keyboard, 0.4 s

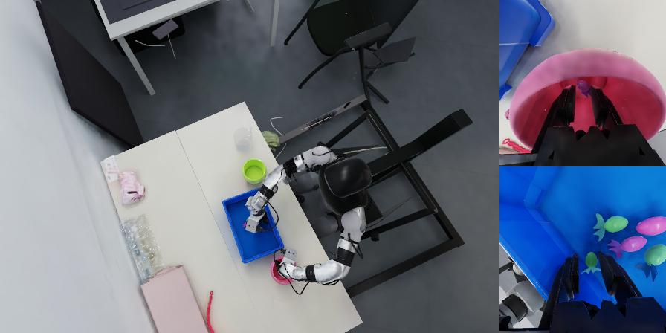R 64 1389 162, 28 90 -35, -87 39 30, 32. L 149 1383 -43, 1 100 2, 92 0 -40, 21. Camera 1427, 0 95 30, 100 0 0

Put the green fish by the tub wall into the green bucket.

R> r1 w1 x22 L> r1 w1 i1 q1 z9
